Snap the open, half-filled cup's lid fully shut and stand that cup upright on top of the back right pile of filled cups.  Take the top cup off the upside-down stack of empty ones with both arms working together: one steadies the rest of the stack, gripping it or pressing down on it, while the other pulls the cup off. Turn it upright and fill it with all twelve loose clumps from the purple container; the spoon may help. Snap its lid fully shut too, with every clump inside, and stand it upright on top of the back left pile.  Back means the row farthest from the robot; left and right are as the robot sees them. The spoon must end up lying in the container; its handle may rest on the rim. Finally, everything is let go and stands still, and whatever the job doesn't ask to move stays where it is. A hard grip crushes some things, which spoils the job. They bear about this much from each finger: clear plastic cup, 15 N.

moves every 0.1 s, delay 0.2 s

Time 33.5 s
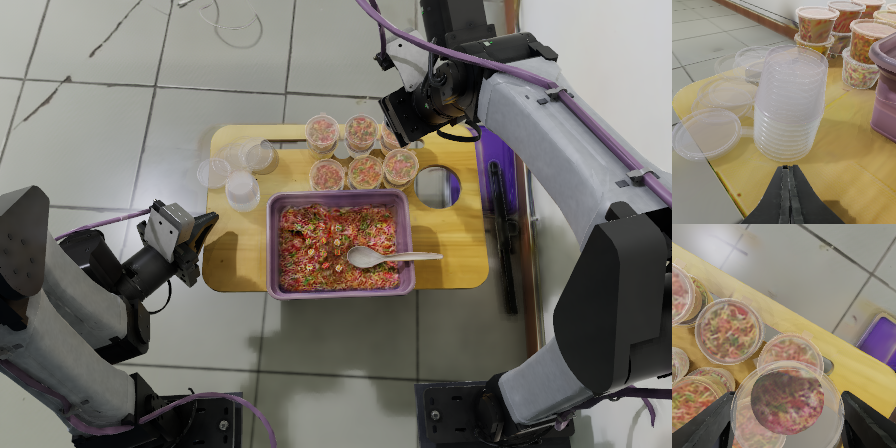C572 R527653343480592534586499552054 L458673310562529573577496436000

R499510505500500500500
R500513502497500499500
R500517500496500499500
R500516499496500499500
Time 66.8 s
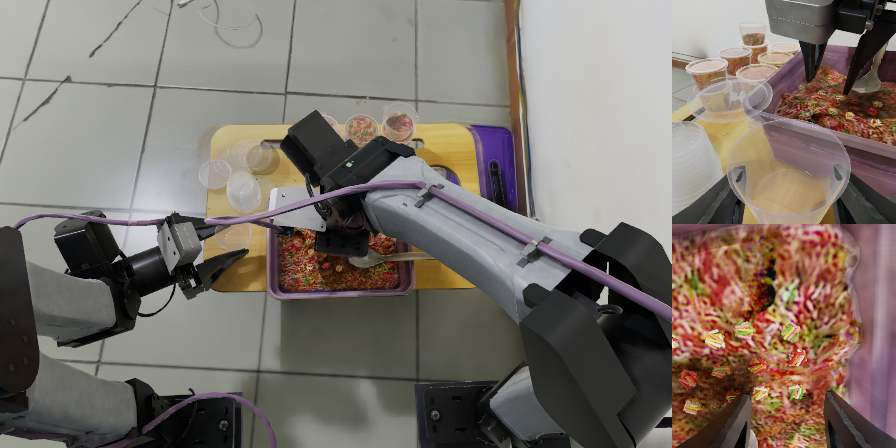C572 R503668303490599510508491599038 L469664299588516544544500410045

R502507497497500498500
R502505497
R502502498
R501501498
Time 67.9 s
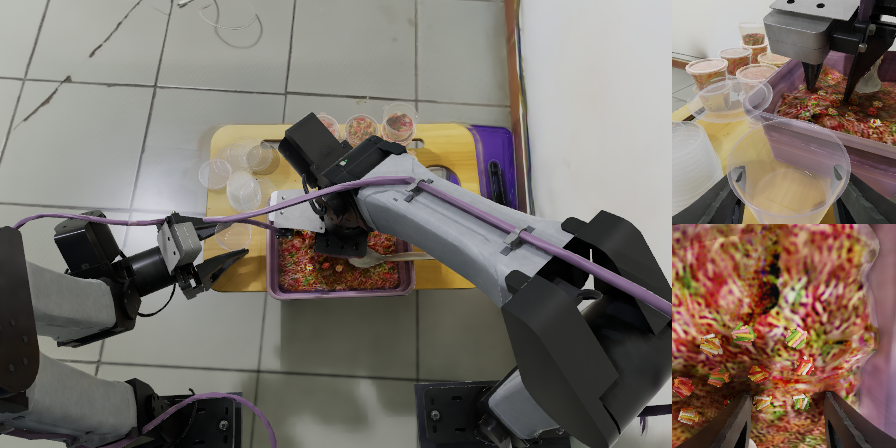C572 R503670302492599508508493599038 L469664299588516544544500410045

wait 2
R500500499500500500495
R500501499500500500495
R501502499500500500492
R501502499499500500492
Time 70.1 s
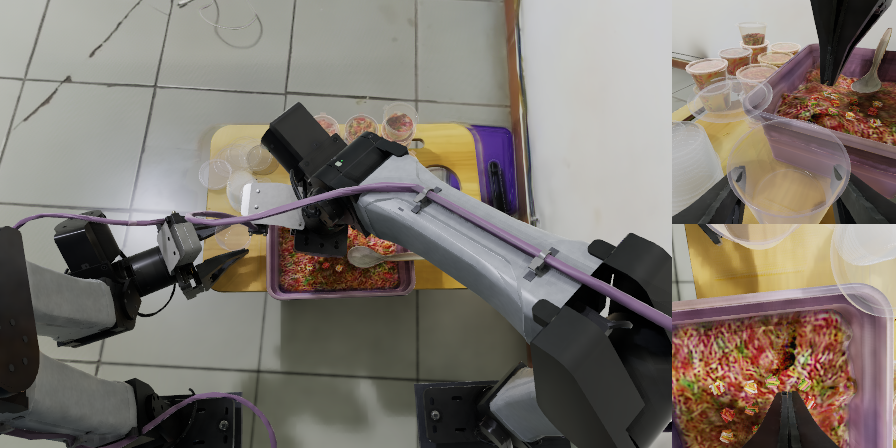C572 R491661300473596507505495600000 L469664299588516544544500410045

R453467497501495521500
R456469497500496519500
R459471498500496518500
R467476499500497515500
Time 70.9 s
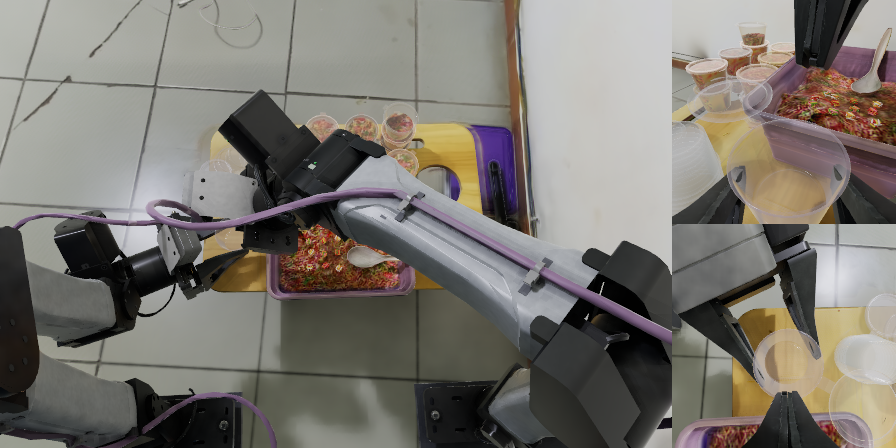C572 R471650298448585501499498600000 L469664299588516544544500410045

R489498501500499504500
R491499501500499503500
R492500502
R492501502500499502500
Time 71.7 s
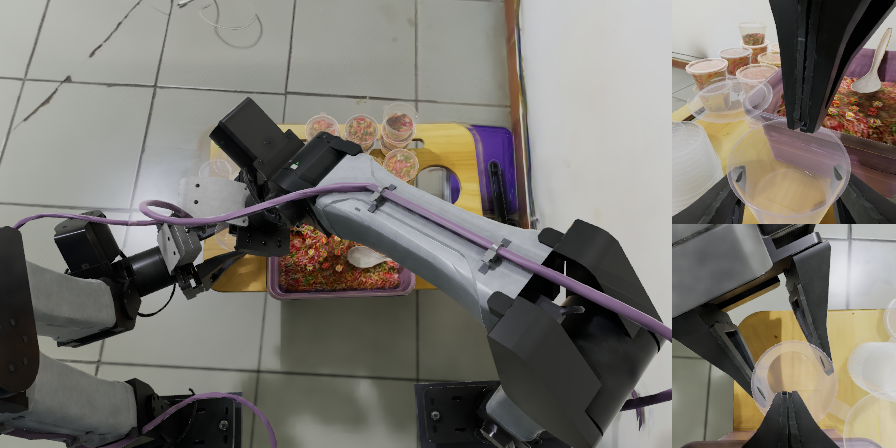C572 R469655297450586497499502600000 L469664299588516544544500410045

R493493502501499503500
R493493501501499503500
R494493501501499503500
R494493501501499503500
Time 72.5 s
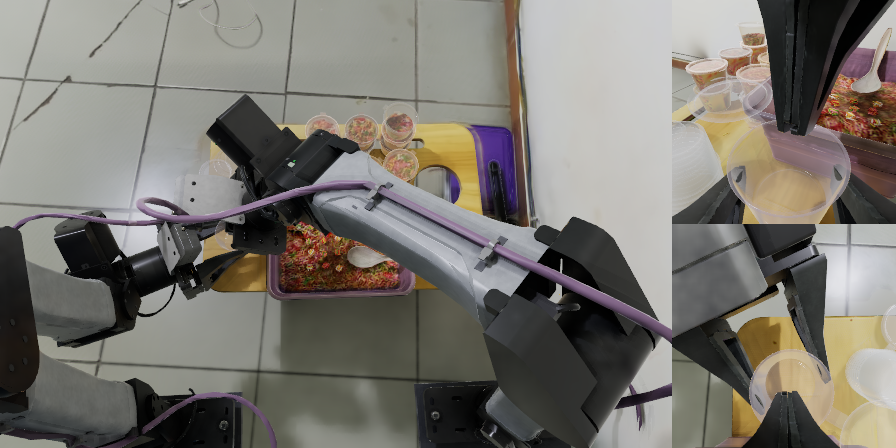C572 R468655298448586497498502600000 L469664299588516544544500410045

hold
hold
hold
hold
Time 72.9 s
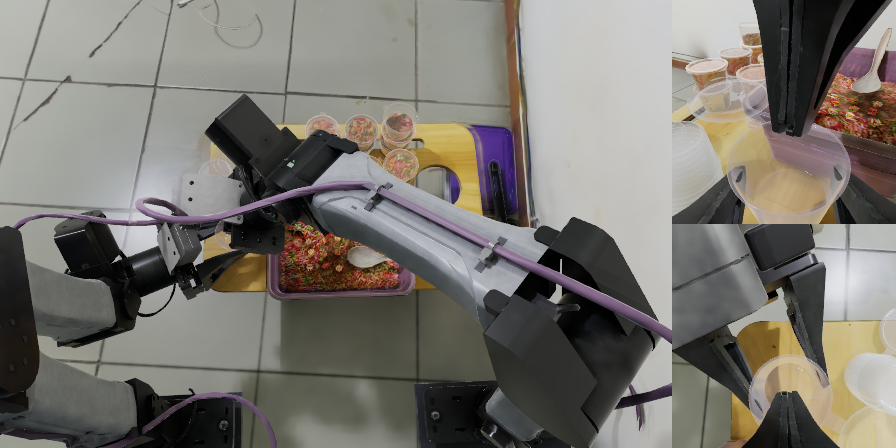C572 R467654298447585497498502600000 L469664299588516544544500410045

R508496500501501499529
R516492501501501498529
R530491502503502494517
R544491503504503491500
R540495503503503491500
R544507505504503487500
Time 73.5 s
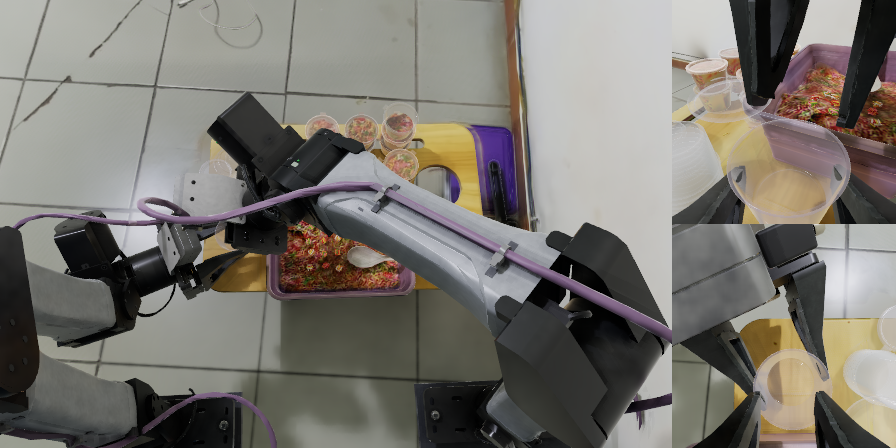C572 R469652297448585498498501600028 L469664299588516544544500410045

R545518504505503483500
R547523504505504482500
R551522506506505481500
R551519509508505481500
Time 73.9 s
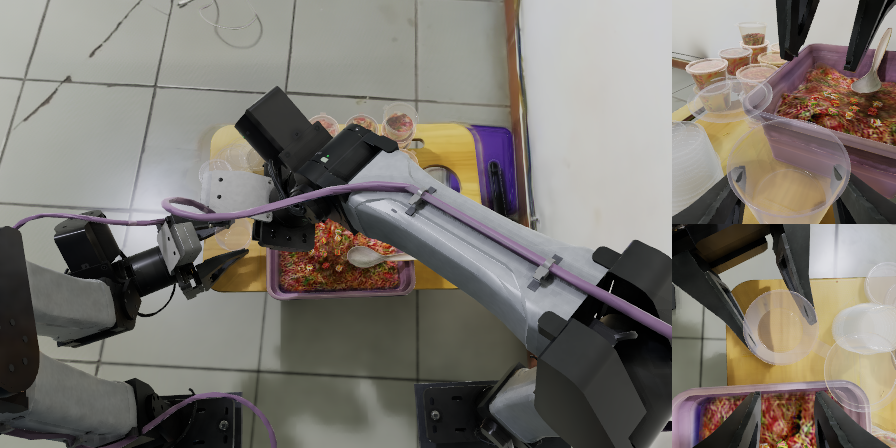C572 R479653299456590503501497600028 L469664299588516544544500410045

R549516509508504482500
R544516507507504483500
R539515506506503484500
R535513504505503486500
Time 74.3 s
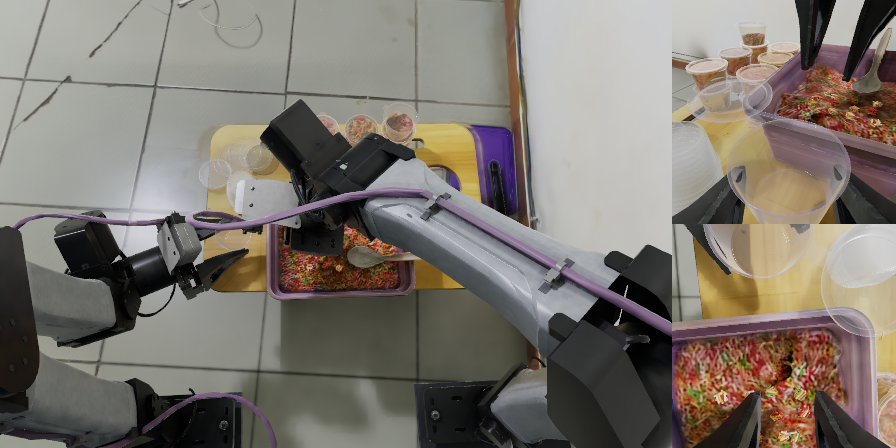C572 R491659301470595510505491600028 L469664299588516544544500410045

R530510504504502488500
R524510502502501490500
R519510501500501492500
R517512499499501493500
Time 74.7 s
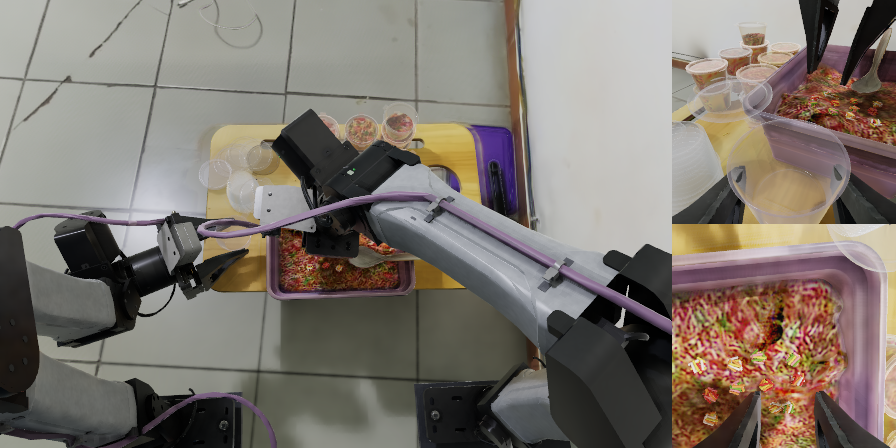C572 R497663302480597514506487599028 L469664299588516544544500410045

R517514497497501492500
R517517497497500492500
R516518497496500492500
R516517497496500492500
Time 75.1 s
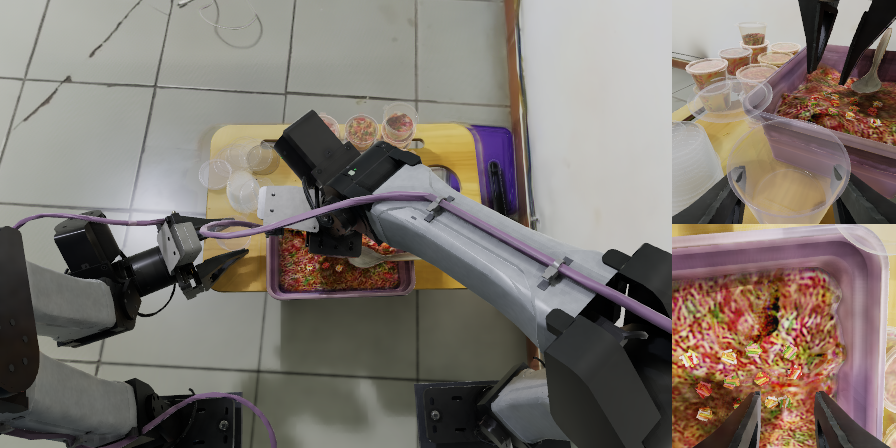C572 R498663302482597515506486599028 L469664299588516544544500410045

R515514497497501493500
R514511498498501494500
R513509498498501494500
R513509498498500494500
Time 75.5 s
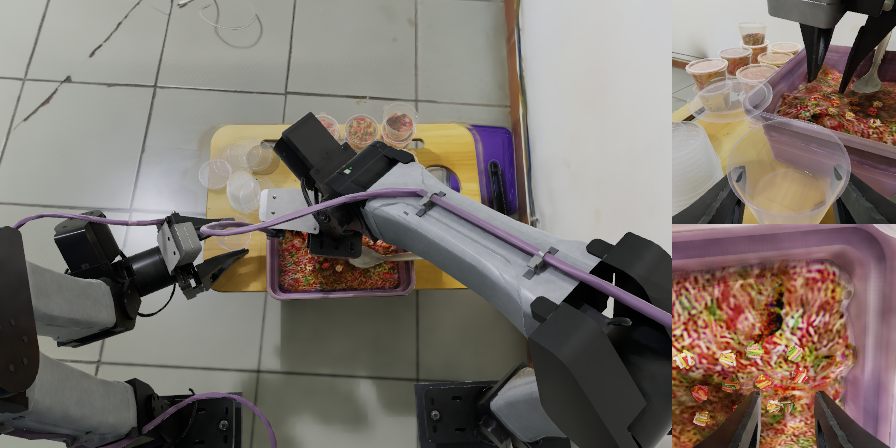C572 R499666302484598513505488599028 L469664299588516544544500410045

R513509498498500494500
R512508498498500495500
R509506497499500496500
R506503497
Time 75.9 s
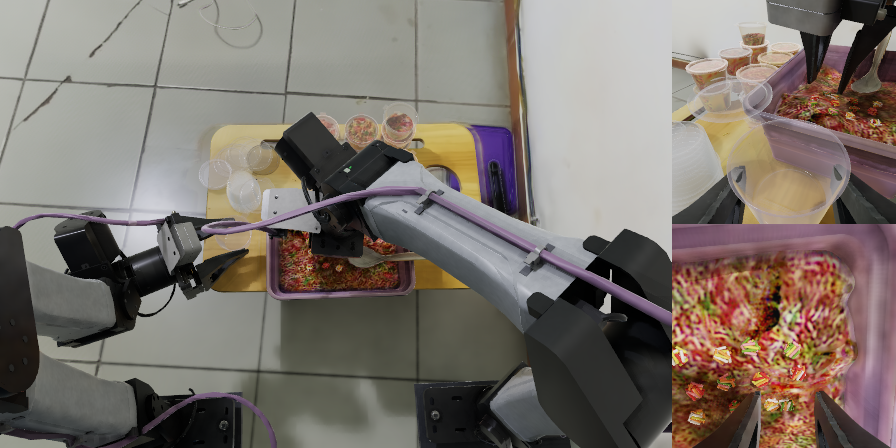C572 R500667302486598512505488599028 L469664299588516544544500410045

R502501498
hold
hold
hold
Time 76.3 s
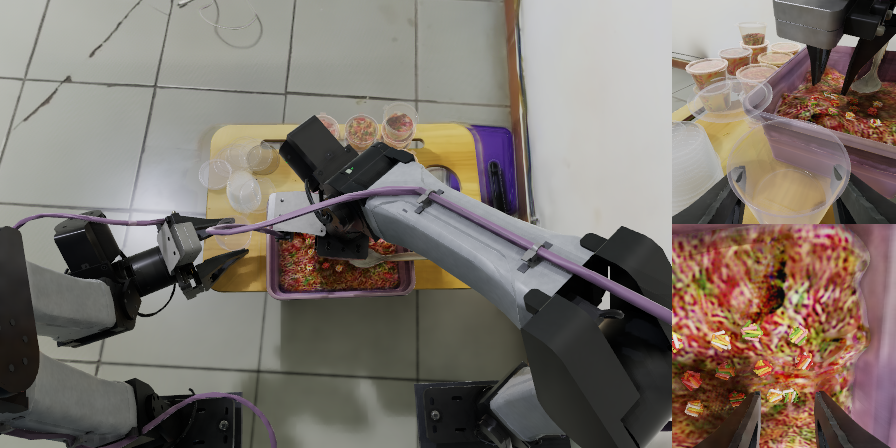C572 R502668302489599512505489599028 L469664299588516544544500410045

R500502500499500500500
R501505499498500500500
R501506499
R501508499497500499500
R501509499497500499500
R500507499
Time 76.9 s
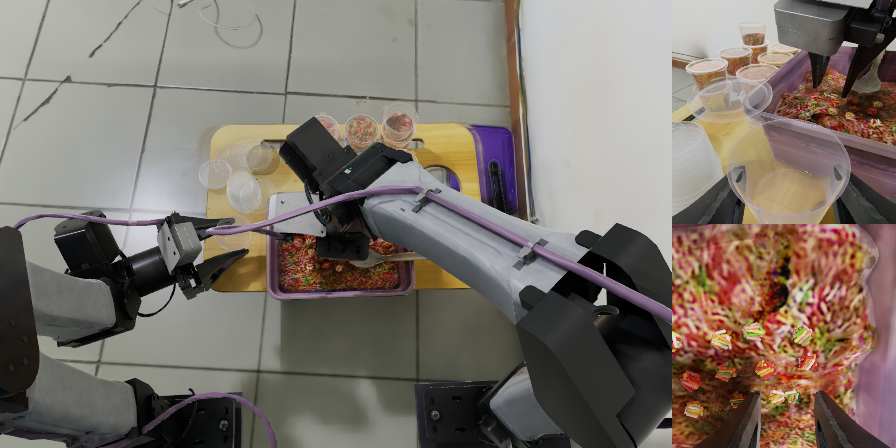C572 R503669301490599511504490599028 L469664299588516544544500410045

R499503500
hold
hold
hold
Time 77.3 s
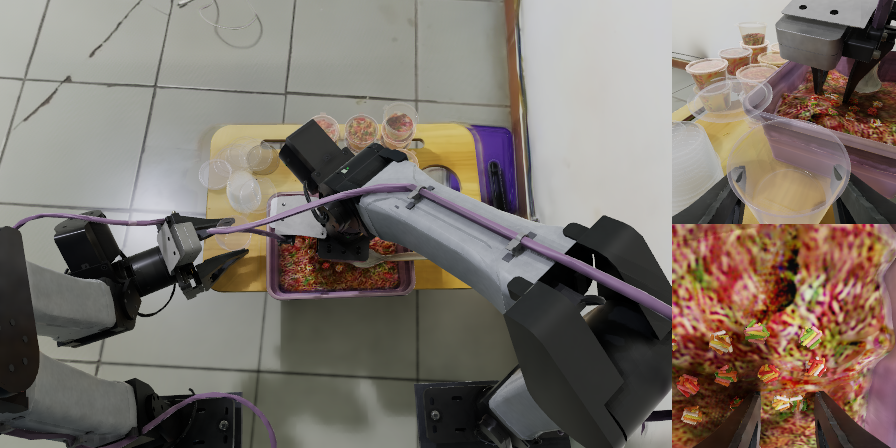C572 R503671301492599509504492600028 L469664299588516544544500410045

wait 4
R499502500499500500495
R499503500499500500495
R499504500499500499494
R500505502500500499494
R500505502500501499494
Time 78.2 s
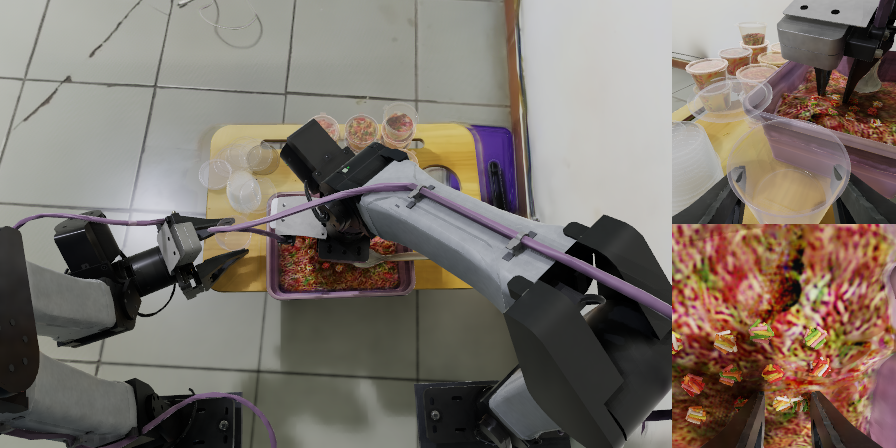C572 R503671300491599507504493600023 L469664299588516544544500410045

R500504503501501499494
R501505503501501498494
R501505503501501498495
R501505503501501498495
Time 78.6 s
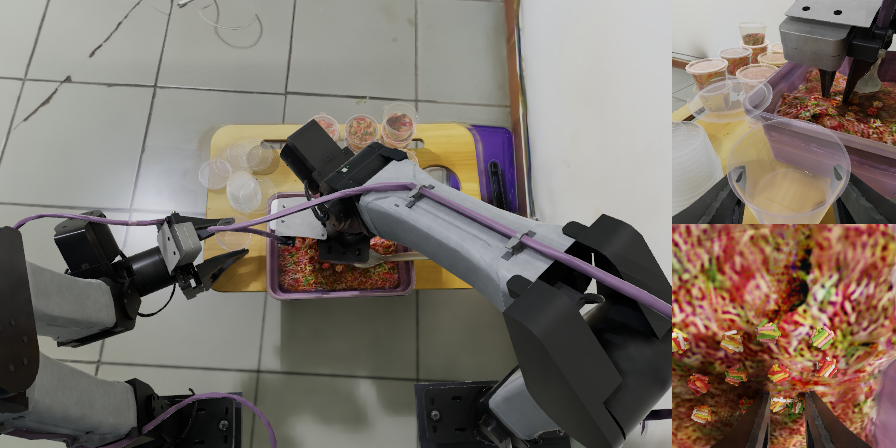C572 R503671300491599506504494600018 L469664299588516544544500410045

R501505503501501498507
R499496505503501501500
R497487506505501503500
R484475505506500510500
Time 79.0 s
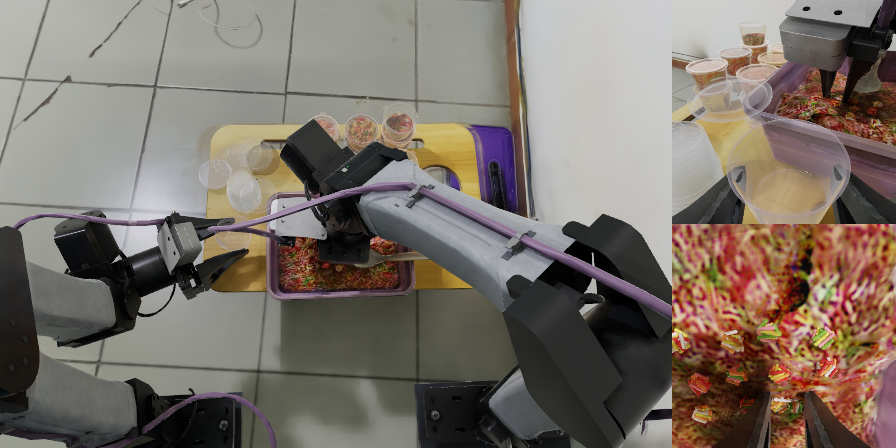C572 R503671300491599506504495600017 L469664299588516544544500410045

R472464504506500516500
R460458502505499520500
R453457501503498522500
R449460499501497522500
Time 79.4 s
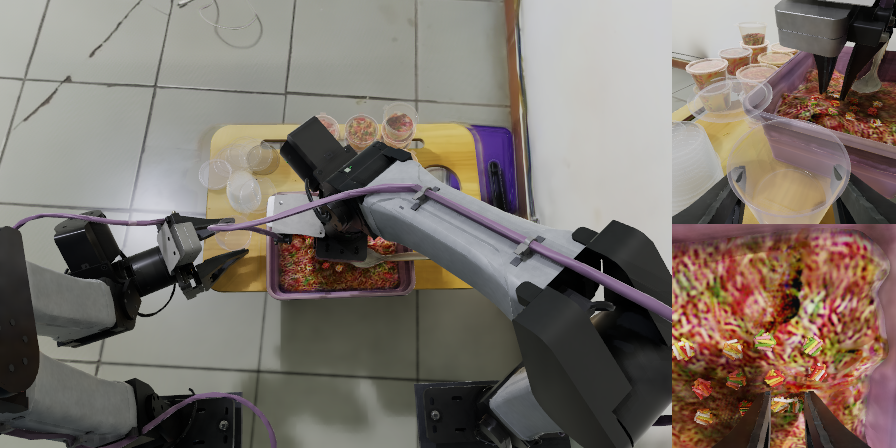C572 R502669300487599507504493600017 L469664299588516544544500410045

R448462497500497522500
R449462496499498522500
R450463497499498521500
R450464496499498520500
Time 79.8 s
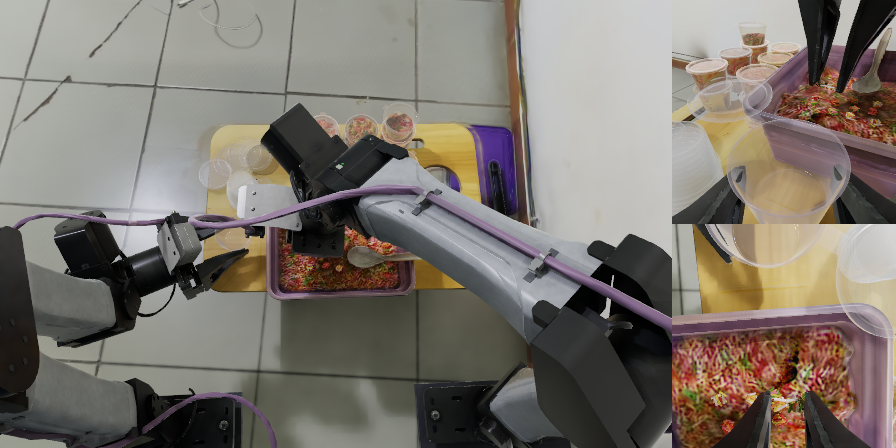C572 R488660300468595506502494600017 L469664299588516544544500410045

R453466497499498519500
R457470497499498517500
R465475498499498514500
R471485498499499511500
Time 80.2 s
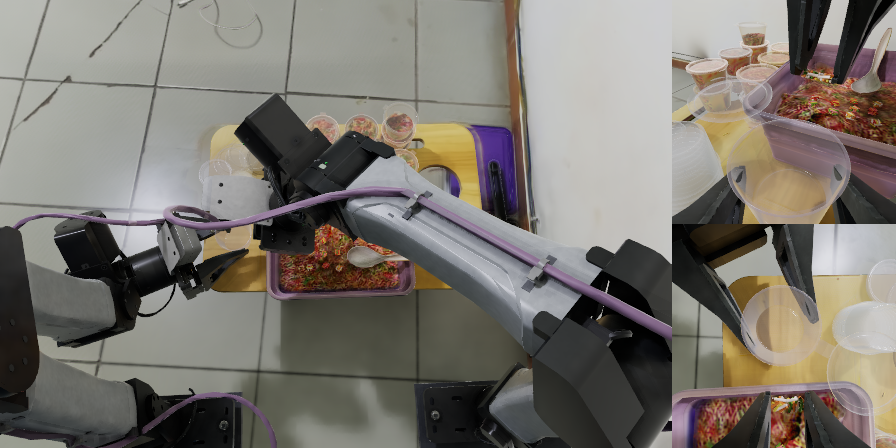C572 R476653299453588503500496600017 L469664299588516544544500410045

R474492499498499508500
R479494499499499506500
R483495500499500504500
R487493501500500504500
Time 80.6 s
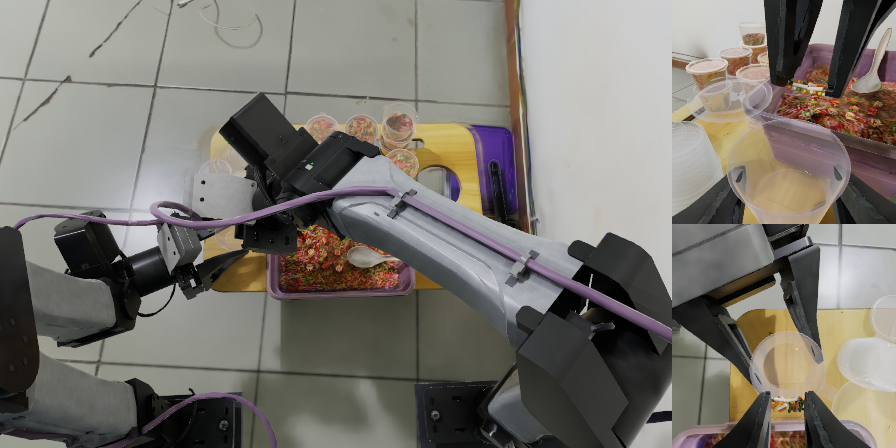C572 R470653298448585500498499600017 L469664299588516544544500410045

R488493501500500504500
R489495501500500503500
R489496501
R489497501500501502500
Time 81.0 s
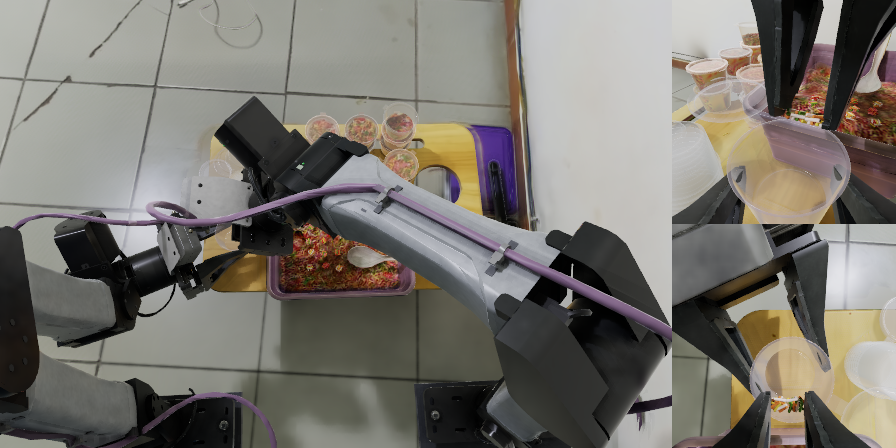C572 R470655297449586498498501600017 L469664299588516544544500410045

R489494502
R490491501501501503500
R490488502502500504500
R490487502502500504500
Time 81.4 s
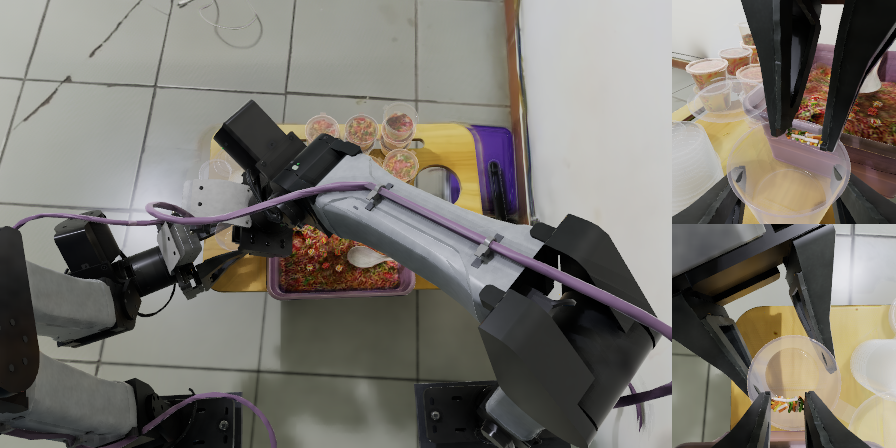C572 R470658297450587497498503600018 L469664299588516544544500410045

R490487502502500504500
R490487502502500504500
R491489501502500504500
R494492500
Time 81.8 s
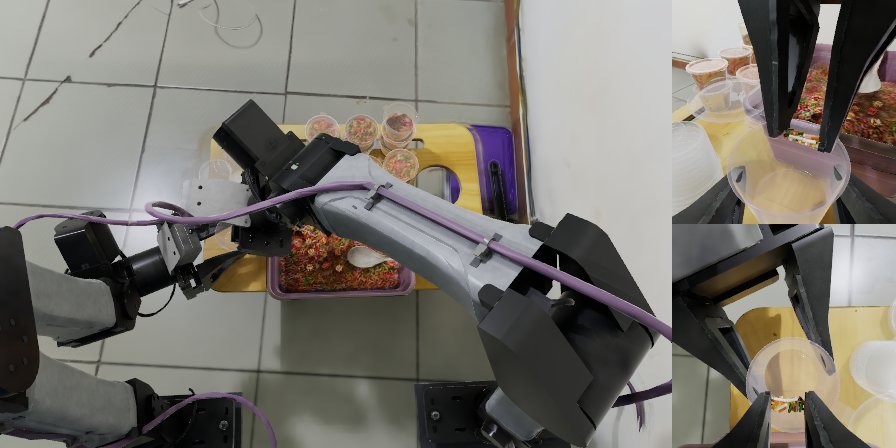C572 R469657298450586497498502600018 L469664299588516544544500410045

R497495500
R498495500
R499496500
R500496500
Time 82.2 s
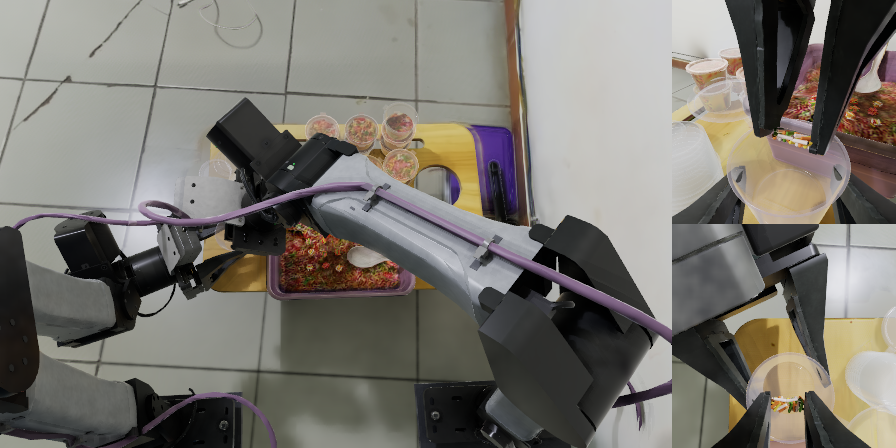C572 R467656298448585498498501600018 L469664299588516544544500410045

R500496500
R500497500
R500497500
R500497500
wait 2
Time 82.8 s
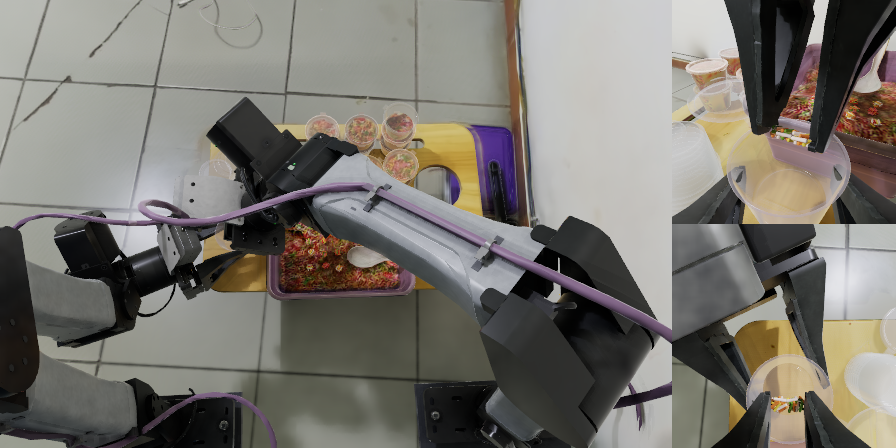C572 R467655298447585498498501600018 L469664299588516544544500410045

hold
hold
R508497499500500498529
R515493498500500497529
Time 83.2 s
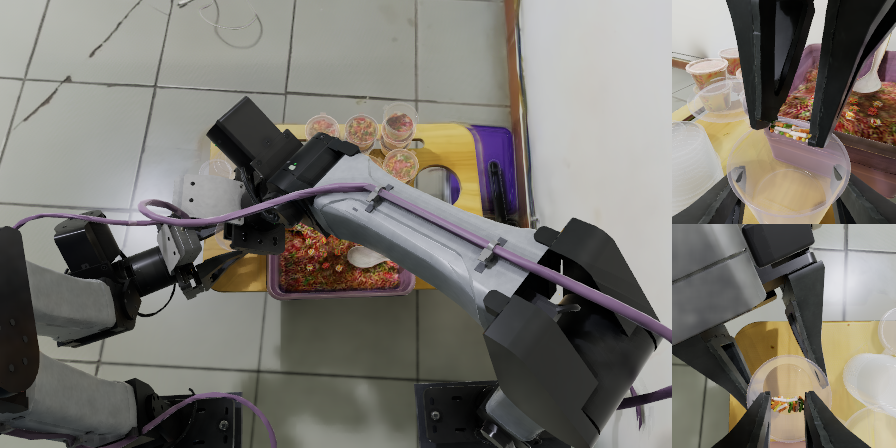C572 R467655298447585498498501600018 L469664299588516544544500410045

R529492496501499494517
R542493495501498490500
R537501496501498490500
R543517495500498485500
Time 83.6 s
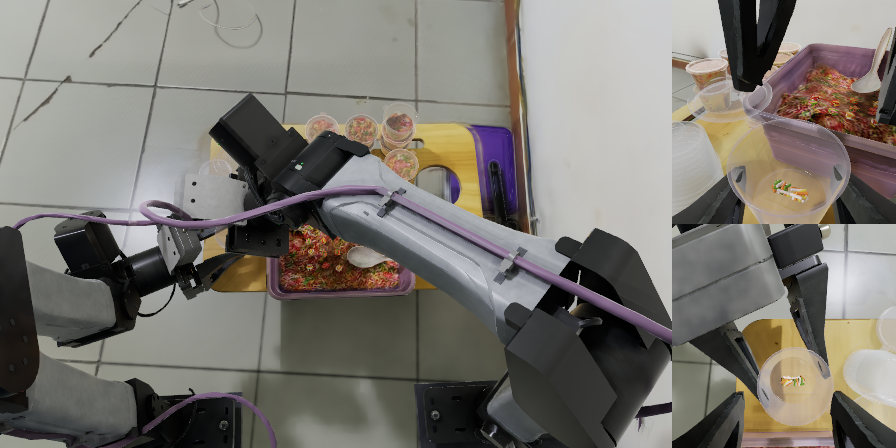C572 R469650297447585499497500600046 L469664299588516544544500410045

R547530492500497480500
R549533492500497479500
R553531493502496478500
R554527494503496478500
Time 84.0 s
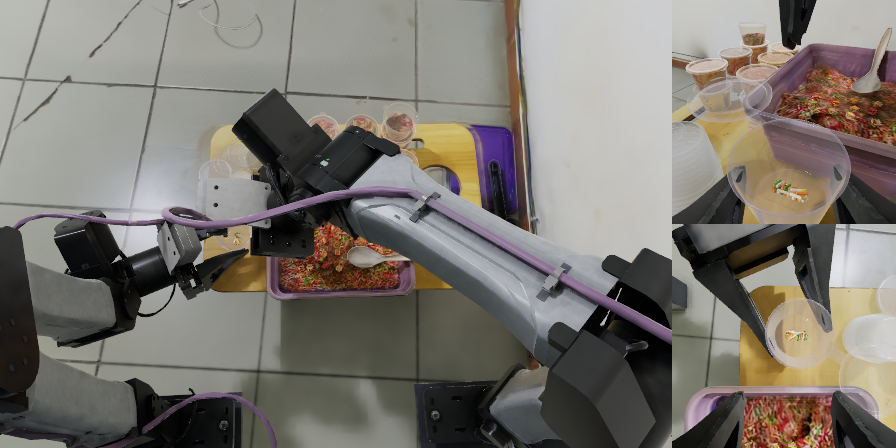C572 R478651295454589499495498600046 L469664299588516544544500410045

R552525494503496479500
R548525495502496480500
R543524495501496482500
R538523495501497483500
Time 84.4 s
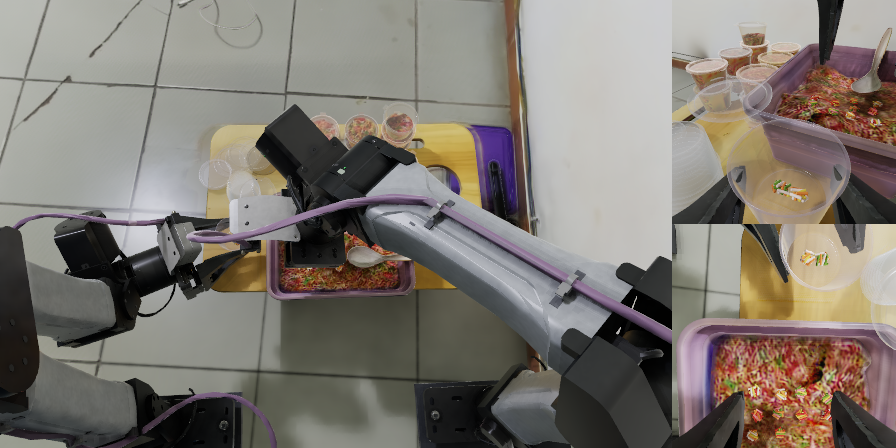C572 R490656294468595501492496600046 L469664299588516544544500410045

R533520495500497485500
R526519495498498488500
R522518495497498489500
R520520495496499490500
